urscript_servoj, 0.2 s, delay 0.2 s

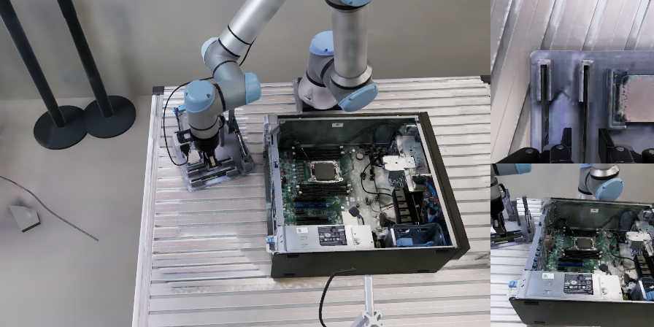R joints 20 -77 126 -138 -90 -177, 280 -381 36, 0 0 -100, -96 -29 0, 26. Camera 1026 -316 1158, -55 3 -83, 6 100 0
servoj([0.3419, -1.3385, 2.1930, -2.4103, -1.5649, -3.0953])
rq_move(179)

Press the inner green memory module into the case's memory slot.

servoj([0.3386, -1.3324, 2.1928, -2.4064, -1.5602, -3.0961])
rq_move(219)
